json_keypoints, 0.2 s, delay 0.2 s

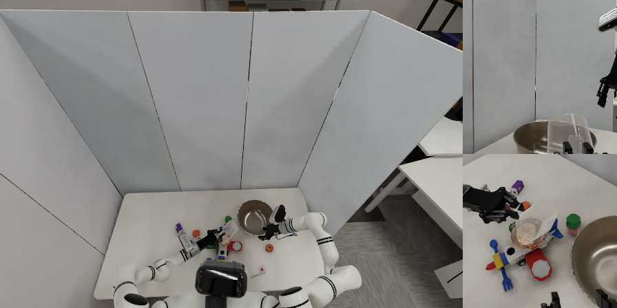R 354 -227 196, 18 54 -82, 84 -52 -16, 49. L 374 -17 166, 50 -86 -4, -86 -50 0, 17. Camera -84 -34 1295, 66 -4 -75, -4 -100 1
{"right": {"points": [331.8, -292.5, 294.8, 324.5, -209.3, 201.9, 382.6, -245.7, 190.7]}, "left": {"points": [313.3, 86.7, 171.4, 357.5, -26.3, 166.4, 389.7, -7.5, 166.5]}}

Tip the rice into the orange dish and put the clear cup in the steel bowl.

{"right": {"points": [331.9, -292.4, 294.7, 324.6, -209.2, 201.8, 382.8, -245.6, 190.6]}, "left": {"points": [323.2, 63.9, 210.1, 376.6, -43.0, 195.3, 393.7, -32.6, 195.2]}}
